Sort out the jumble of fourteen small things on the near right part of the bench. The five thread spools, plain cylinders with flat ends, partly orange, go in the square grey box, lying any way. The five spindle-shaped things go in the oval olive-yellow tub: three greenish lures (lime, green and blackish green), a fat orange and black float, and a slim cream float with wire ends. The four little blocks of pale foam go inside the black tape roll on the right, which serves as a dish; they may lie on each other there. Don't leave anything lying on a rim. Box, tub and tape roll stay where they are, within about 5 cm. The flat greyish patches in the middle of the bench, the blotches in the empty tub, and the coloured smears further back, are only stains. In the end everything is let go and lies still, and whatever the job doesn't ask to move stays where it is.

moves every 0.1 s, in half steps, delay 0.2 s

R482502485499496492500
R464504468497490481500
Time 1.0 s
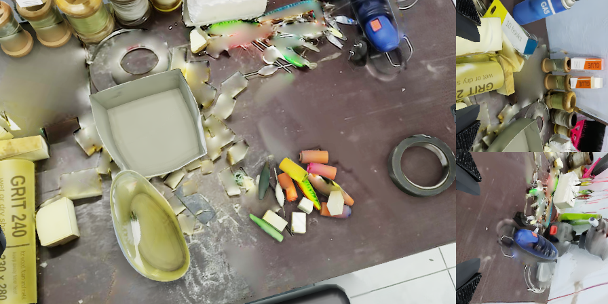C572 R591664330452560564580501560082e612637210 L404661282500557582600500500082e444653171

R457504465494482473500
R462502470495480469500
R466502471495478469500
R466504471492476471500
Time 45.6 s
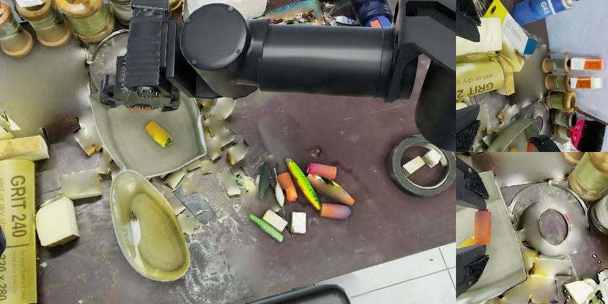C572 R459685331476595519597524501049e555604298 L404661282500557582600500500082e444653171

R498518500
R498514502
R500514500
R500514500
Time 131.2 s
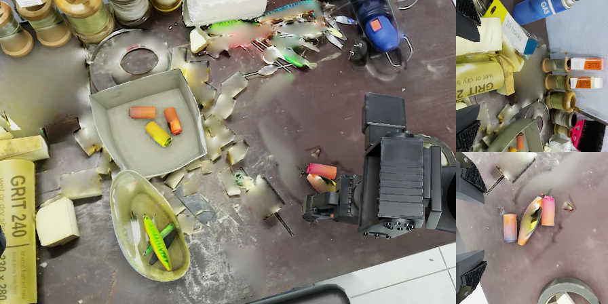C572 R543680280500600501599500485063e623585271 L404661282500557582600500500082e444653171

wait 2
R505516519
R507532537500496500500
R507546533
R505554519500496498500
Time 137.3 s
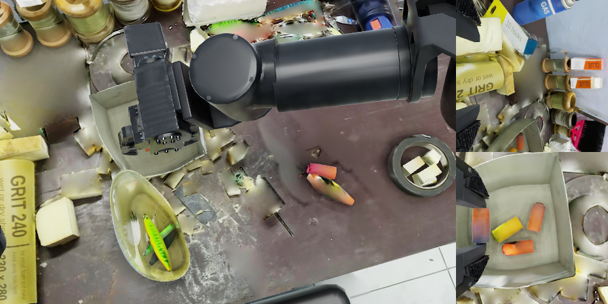C572 R468687313484598512597513522049e560599299 L404661282500557582600500500082e444653171

R498512500
R498514500
R500514498
R498510498
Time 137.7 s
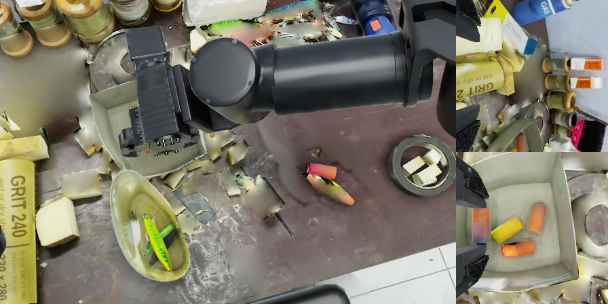C572 R468688313484598513597513522049e560600299 L404661282500557582600500500082e444653171

R498506498
hold
hold
hold
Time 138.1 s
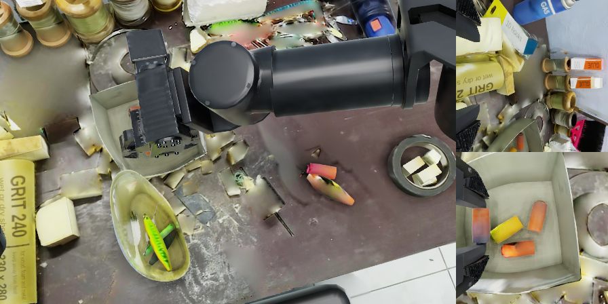C572 R468690313484598512597513523049e559601299 L404661282500557582600500500082e444653171

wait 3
R500500500502500500514
R500500500502500500511
R501500496500498500509
hold
hold
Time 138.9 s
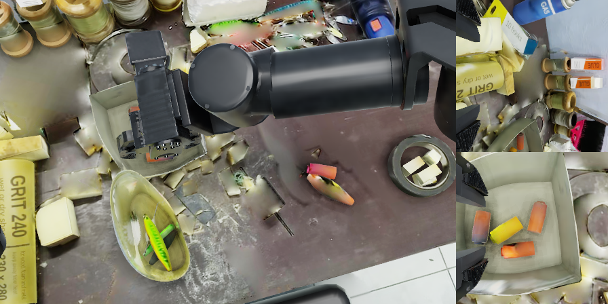C572 R468690313484598513596513523058e559601299 L404661282500557582600500500082e444653171

hold
hold
R506468501498502500500
R510436499
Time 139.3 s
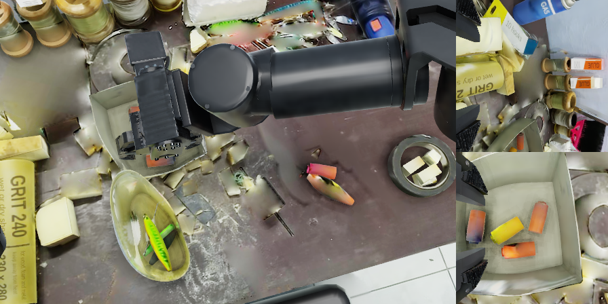C572 R468690313484598513596513523059e560600299 L404661282500557582600500500082e444653171

R524422500498506500500
R542430490496510497500
R558460488496512497500
R561482485496510497500
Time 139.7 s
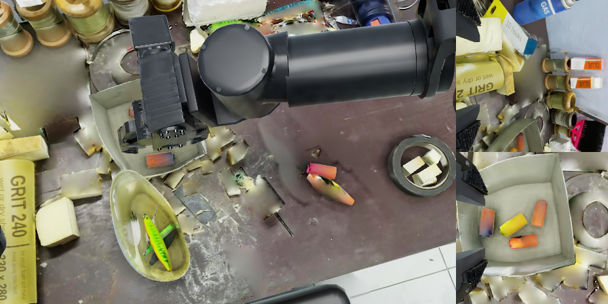C572 R475677312487599511598511517059e568596299 L404661282500557582600500500082e444653171

R567496482494510497500
R566500479494508497500
R567502482494510497500
R567502482495510495500
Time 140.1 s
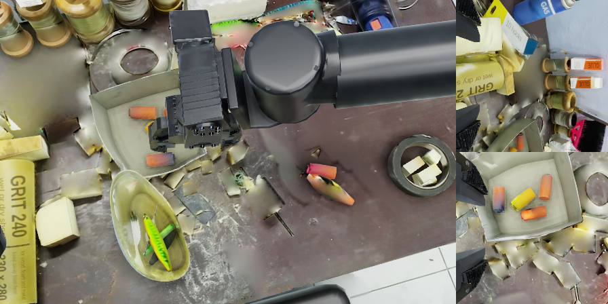C572 R487676309489599509599510511059e578595298 L404661282500557582600500500082e444653171

R569504482495510495500
R568504480495510495500
R570504480495510495500
R568504480495510495500
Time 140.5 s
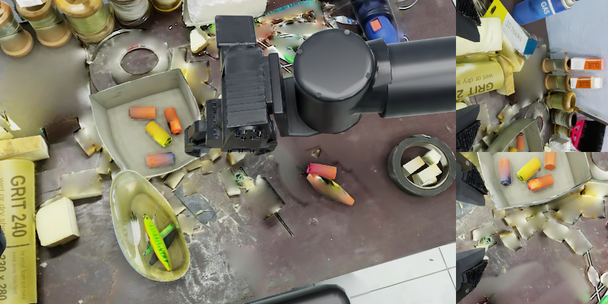C572 R501676307492600506600507503059e590594295 L404661282500557582600500500082e444653171

R569506482495510495500
R569506482495510495500
R569508482495510495500
R567508482497510495500
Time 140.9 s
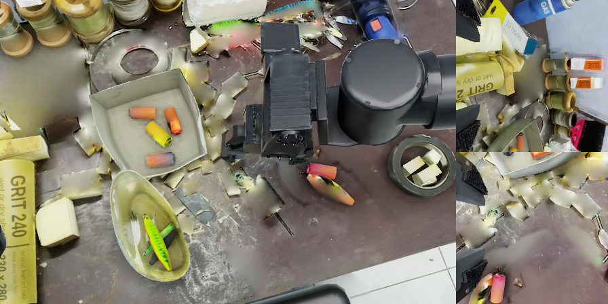C572 R515677304496600504600504495059e601593290 L404661282500557582600500500082e444653171

R565508481497510495505
R555508484497508495505
R542508488496506497500
R534506489
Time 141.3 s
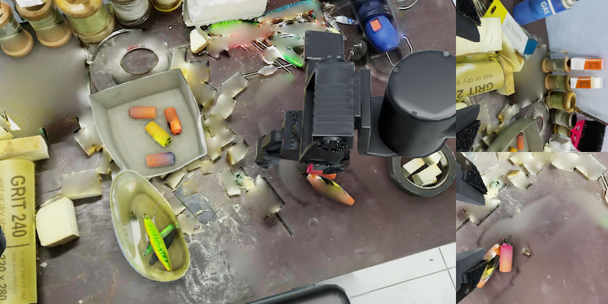C572 R528679301499600502599502488062e610592284 L404661282500557582600500500082e444653171

R530506490
R524506491498502498500
R519504493
R515502496
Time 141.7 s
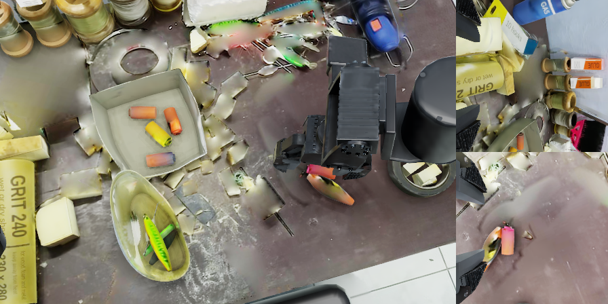C572 R534680299499600501599501487063e614592280 L404661282500557582600500500082e444653171

R513502496
R511504496
R511504496
R511504496
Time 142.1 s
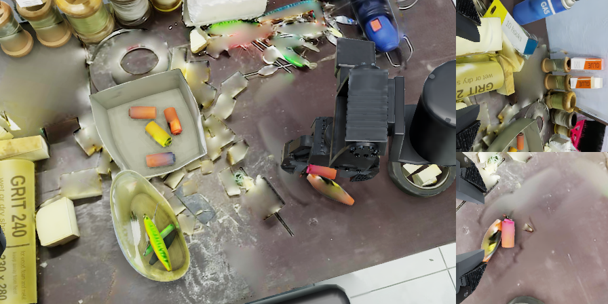C572 R536680299500600500599500486063e616591278 L404661282500557582600500500082e444653171

R511504496
R507502495
R503500496
hold
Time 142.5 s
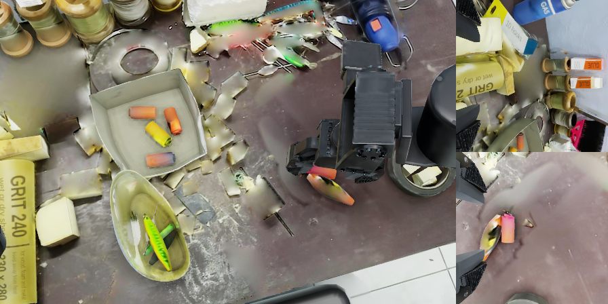C572 R538681298500600500599500486063e617591277 L404661282500557582600500500082e444653171

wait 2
R504518517
R505534535
R507548531
R506554517
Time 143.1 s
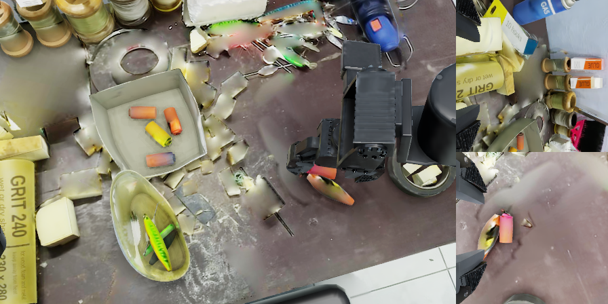C572 R538684301500600500599500487063e617592278 L404661282500557582600500500082e444653171

R504548503
R502538500
R500528500
R500524500
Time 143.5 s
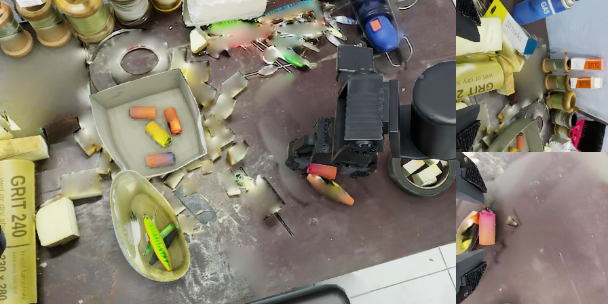C572 R539693303500600500599500486063e614595279 L404661282500557582600500500082e444653171

R500514500500502500475
R502504500500502500475
R500500502500500500480
R500500502500500500489
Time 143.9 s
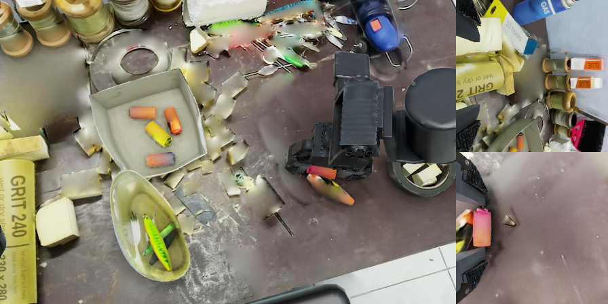C572 R539695303500600500599500486050e614596280 L404661282500557582600500500082e444653171

R500502502500500500489
R500502502500500500489
R500484502
R500466502
R499434504
R497412506
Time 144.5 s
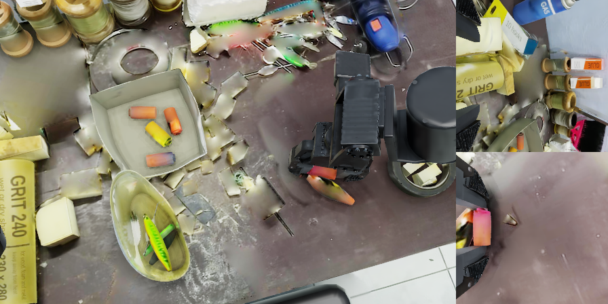C572 R539693303500600499599500486050e614594279 L404661282500557582600500500082e444653171

R495440507
R493478507
hold
hold
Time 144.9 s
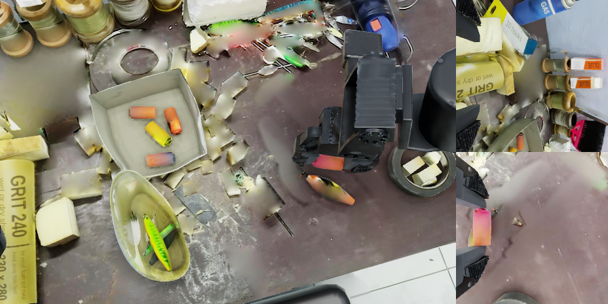C572 R539682303500600500599500486050e616591279 L404661282500557582600500500082e444653171

hold
R476490509
R453482515
R438480523504500503490
R438482525506502503490
R436486523503500505490
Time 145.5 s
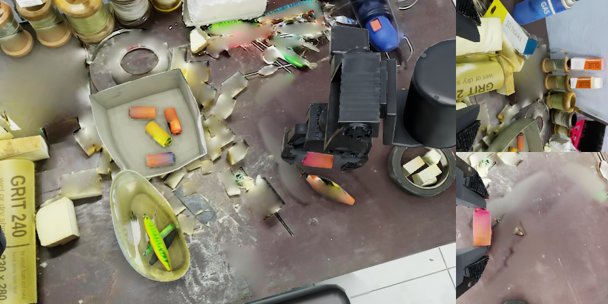C572 R531680305500600500599500486050e611592283 L404661282500557582600500500082e444653171

R434486523503500505490
R436488525505502505490
R434490525505500505490
R434492525
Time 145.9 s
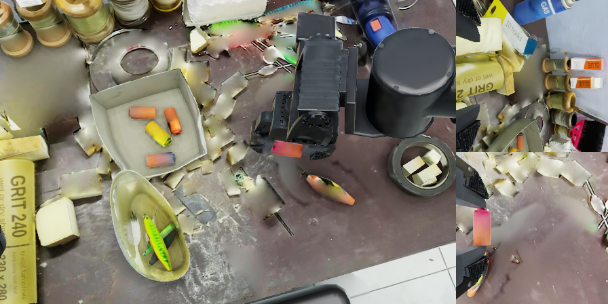C572 R518677309497600503599503486050e602593289 L404661282500557582600500500082e444653171

R434490525503502505490
R436490525505502505490
R434492525505500505490
R432494524503500507490
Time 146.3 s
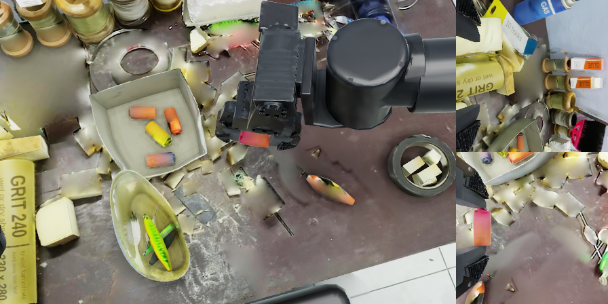C572 R506676313494600505599506486050e592594294 L404661282500557582600500500082e444653171

R433494527503502507490
R436494525503502505490
R432494522503500505490e446518510
R432494522503502505490e446520508
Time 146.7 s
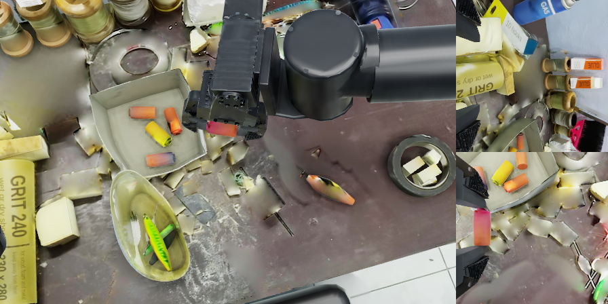C572 R492675317491599507599510487050e581595297 L404661282500557582600500500082e444653171

R434496521503502505490
R436496523503500505490
R434496525503500505490
R434502525505502505490
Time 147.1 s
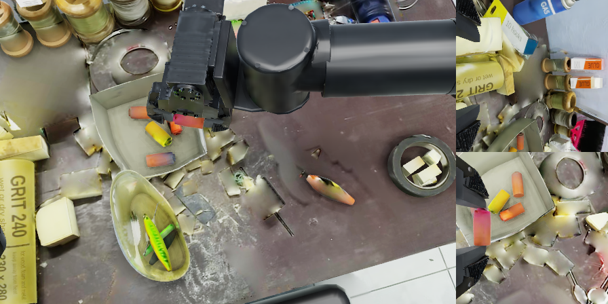C572 R479675320488599509598513487050e570598299 L404661282500557582600500500082e444653171

R436508525505502505490
R453526519
R468540513502500502490e469532491
R480540509e481532491
